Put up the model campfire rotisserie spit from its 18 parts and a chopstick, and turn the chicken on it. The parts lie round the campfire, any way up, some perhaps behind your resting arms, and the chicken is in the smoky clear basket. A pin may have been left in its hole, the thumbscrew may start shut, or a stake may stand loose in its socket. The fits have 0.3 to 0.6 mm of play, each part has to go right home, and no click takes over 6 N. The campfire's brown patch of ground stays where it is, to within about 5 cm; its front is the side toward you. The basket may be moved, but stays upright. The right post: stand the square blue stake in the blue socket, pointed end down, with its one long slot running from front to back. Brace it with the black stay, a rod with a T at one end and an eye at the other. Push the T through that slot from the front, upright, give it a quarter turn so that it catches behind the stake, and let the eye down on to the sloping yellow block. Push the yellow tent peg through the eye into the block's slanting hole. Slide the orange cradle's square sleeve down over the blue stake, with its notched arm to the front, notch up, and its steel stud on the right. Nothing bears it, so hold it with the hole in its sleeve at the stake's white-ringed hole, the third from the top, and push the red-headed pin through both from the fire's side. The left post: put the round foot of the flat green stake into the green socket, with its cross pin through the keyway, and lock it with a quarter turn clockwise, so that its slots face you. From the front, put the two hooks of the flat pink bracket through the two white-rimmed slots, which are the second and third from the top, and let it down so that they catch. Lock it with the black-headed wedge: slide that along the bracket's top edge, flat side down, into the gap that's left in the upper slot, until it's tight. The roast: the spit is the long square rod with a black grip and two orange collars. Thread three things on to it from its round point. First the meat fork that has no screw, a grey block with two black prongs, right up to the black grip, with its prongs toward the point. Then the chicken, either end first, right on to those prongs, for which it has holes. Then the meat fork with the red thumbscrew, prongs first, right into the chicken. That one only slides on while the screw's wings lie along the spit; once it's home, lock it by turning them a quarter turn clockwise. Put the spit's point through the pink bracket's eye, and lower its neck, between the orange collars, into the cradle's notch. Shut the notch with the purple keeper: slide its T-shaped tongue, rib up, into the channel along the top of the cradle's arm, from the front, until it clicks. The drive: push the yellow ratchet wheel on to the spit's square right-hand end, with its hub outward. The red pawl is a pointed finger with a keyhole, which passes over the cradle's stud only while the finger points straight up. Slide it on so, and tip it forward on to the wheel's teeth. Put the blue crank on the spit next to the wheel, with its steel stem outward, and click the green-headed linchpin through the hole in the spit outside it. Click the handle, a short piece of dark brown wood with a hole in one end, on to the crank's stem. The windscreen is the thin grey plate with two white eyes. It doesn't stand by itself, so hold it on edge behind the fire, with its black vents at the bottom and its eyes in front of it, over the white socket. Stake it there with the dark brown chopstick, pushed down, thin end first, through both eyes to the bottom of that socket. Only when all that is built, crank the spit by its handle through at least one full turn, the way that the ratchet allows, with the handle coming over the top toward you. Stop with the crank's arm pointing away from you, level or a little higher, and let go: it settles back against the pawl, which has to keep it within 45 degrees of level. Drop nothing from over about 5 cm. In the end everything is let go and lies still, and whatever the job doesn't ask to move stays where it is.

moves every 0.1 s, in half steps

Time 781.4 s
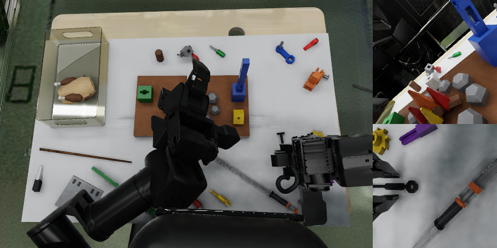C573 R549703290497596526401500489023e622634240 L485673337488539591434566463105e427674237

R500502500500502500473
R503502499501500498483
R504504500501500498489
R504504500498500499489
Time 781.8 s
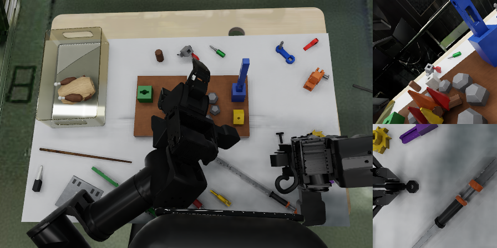C573 R548703290497596527401500489012e622634240 L485673337488539591434566463105e427674237

R505504498498500499490
R505504498
R504504500
R504504500
R505504498
R505504498
R505504498
R504504500
R504504500
R505504498
R505504498
R504504500
R504504500
R505504498
R500482500499502502490 L507492514501516489500
R497462503500502504490 L512486527500534480500
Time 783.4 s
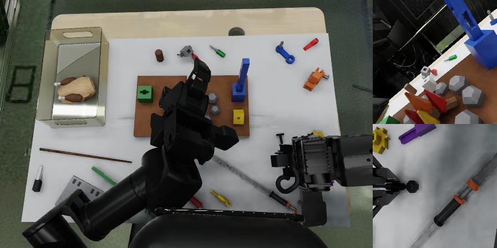C573 R548702289496597525401498489012e622633239 L487673338498540592435569469105e423672238

R483444514499504517490 L507474536502546472500
R476440520497506530490 L509472537503554466500
R470448528494510546490 L507472538503554464500
R465458528490514559490 L504474539503554466500
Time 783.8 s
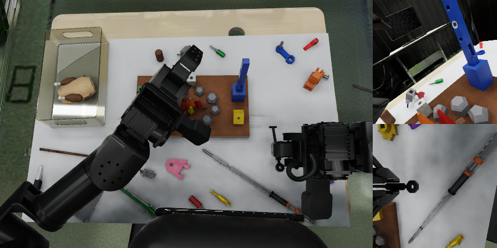C573 R540691292469593521405470494012e625628237 L492669345544533583447585494105e406664240

R470470528488518565490 L502480538504544473500
R471476524486518568490 L496482538503532479500
R474480523484518568490 L500492520500516491500
R475482521484518568490 L492498512
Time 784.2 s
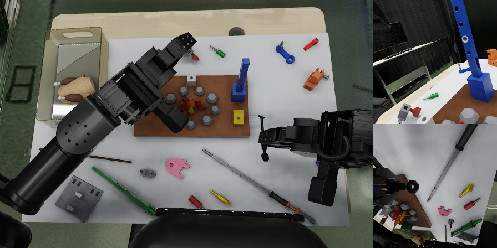C573 R532685297429568519433427509012e627625233 L492666350563526573458590504105e400658244

R471480520483518569490
R467482518483516569490
R463480523484514568490
R461480528485514566490
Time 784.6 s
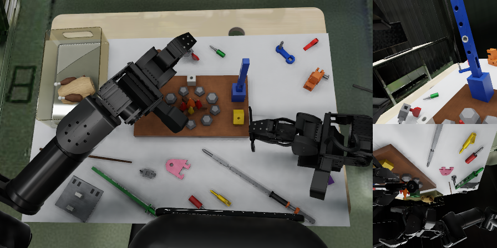C573 R525679301406527523478405523012e624633232 L492666350563526573458590504105e400658244

R468484536489512548490
R475490539490508531490
R487488538496504518490
R493490534500502509490
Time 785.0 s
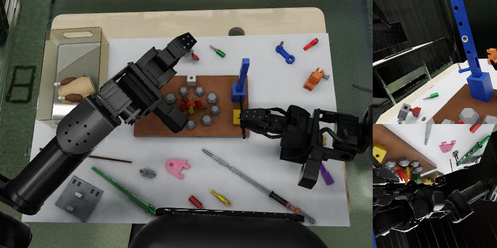C573 R520677308404509526499404529012e618642235 L492666350563526573458590504105e400658244

R498494523
R498494510
R499496502
R499496502
R499496502
R499496502
R499496502
R499496502
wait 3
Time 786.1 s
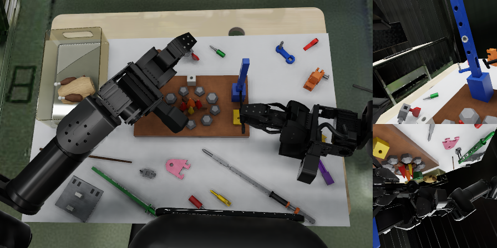C573 R520677310404508527500404529012e617643237 L492666350563526573458590504105e400658244

hold
R499498506
R498494514500502500490
R500496515
R500498513
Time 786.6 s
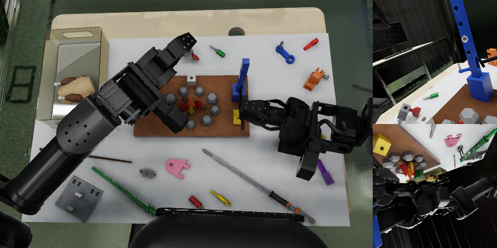C573 R520676312404508527501404529012e617644238 L492666350563526573458590504105e400658244

R501500512
R499500511
R500502509
R500502509
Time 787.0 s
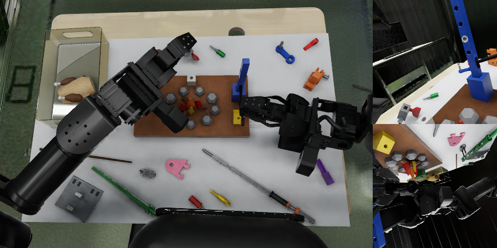C573 R520676314404508528501404528012e616644239 L492666350563526573458590504105e400658244

R500500509
R500500509
R499500506
hold
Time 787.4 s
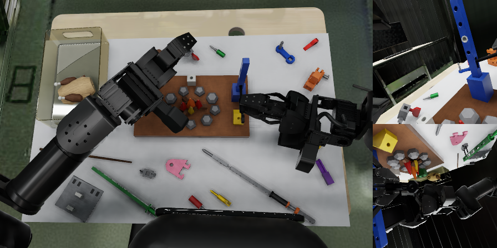C573 R520676315404508528501404528012e615645240 L492666350563526573458590504105e400658244

hold
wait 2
R499502506
R499502513499498502490
R500502515
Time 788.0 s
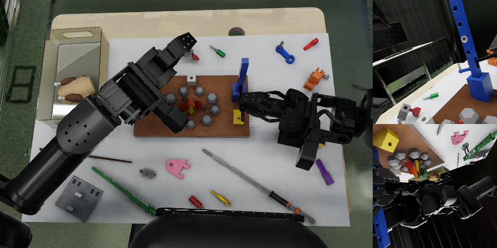C573 R520676317404507527501404529012e614645241 L492666350563526573458590504105e400658244

R500500515
R499500511
R498500508
hold
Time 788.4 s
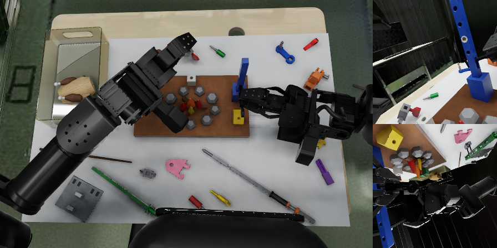C573 R520676319404507527501404529011e613646243 L492666350563526573458590504105e400658244

hold
hold
hold
R499506497510496474490
R499510497522494448490
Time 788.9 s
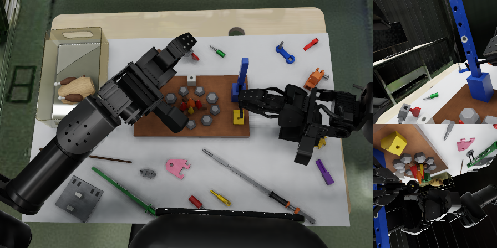C573 R520679319405519526488404525011e614644243 L492666350563526573458590504105e400658244

R501500498528492440490
R501498498528492440490
R501500498529492443490
R501502498529492443490
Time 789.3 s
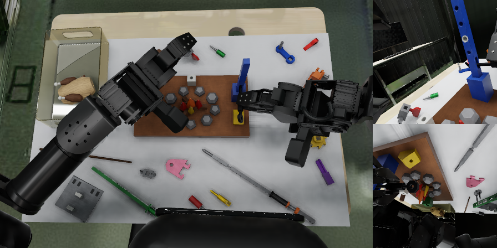C573 R520681318420553528446416506011e618638244 L492666350563526573458590504105e400658244

R500504500527498442490
R498502499527502442490
R497504501529508443490
R497506503531512444490
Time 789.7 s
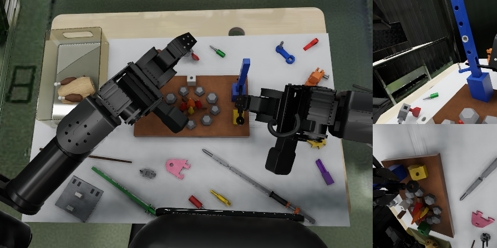C573 R520683318450576542415447495011e615638247 L492666350563526573458590504105e400658244

R496506505530514445490
R497506505528516445490
R497506505528516445490
R497506505530516445490
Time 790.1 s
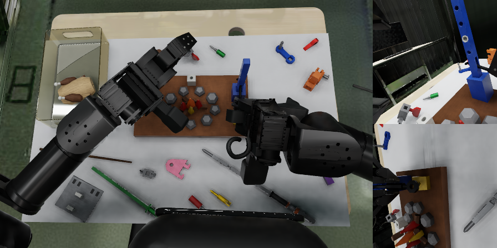C573 R521685319489577562401488498011e606646253 L492666350563526573458590504105e400658244

R497510505538512465490
R496516505545506483490
R497520492522500495490
R496518485
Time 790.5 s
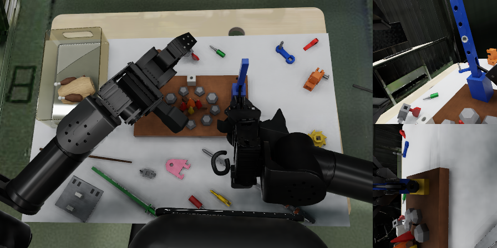C573 R520687320501562578400500502012e601651253 L492666350563526573458590504105e400658244

R499502497
hold
hold
hold
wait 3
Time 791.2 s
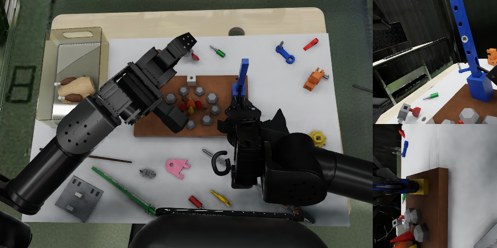C573 R520687320501562578400500501012e601651253 L492666350563526573458590504105e400658244

R499502497500500500515 L500500500500500500460
R498500499500500500515 L499500502500500500460
R500500500500500500513 L499500502500500500460
L500500500500500500460
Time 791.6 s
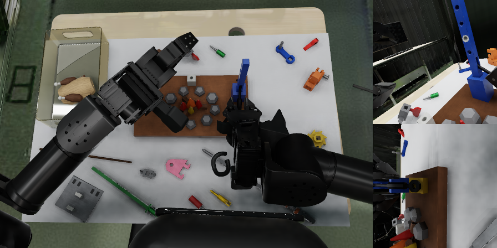C573 R520687320500562578400499501025e601651253 L492666350563526573457590504061e400658245

L500500500501500498461
L500500500501500498472
L500502500500500500486
hold
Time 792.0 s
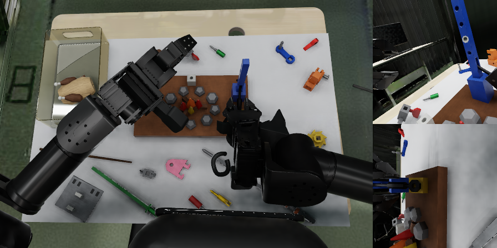C573 R520687320500562578400499501026e601651253 L492666350563525573458591505028e399657244

hold
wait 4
R503488488 L506494468508514506500
R505476476 L512486435517528510500
R518470466499502502500 L514490412526544516500
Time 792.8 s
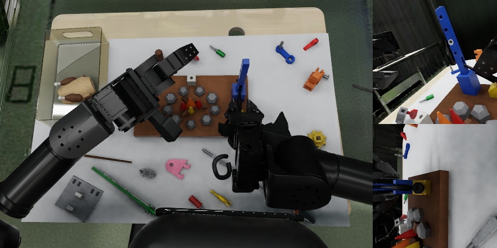C573 R521684317501562578400500502026e603650251 L494664342572523565455587519028e395654243

R529472465498504504500 L516496404531552519500
R569480479495510506500 L512504408535556520500
R600486493494512508500 L514506412536560521500
R624480503497512505500 L511514419538558522500
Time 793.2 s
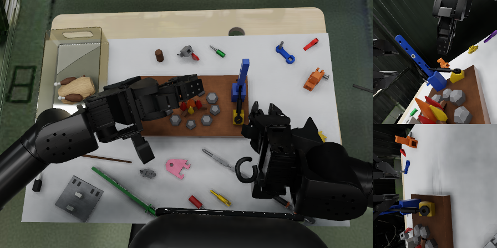C573 R536680314503565576400495508026e615642244 L497665322591521536460570559028e387645243

R628474500498510504500 L508518426538558522500
R619458496503502497500 L510522425536558523500
R608444490505496494500 L509520427536558521500
R575440486504488491500 L511524424536560521500
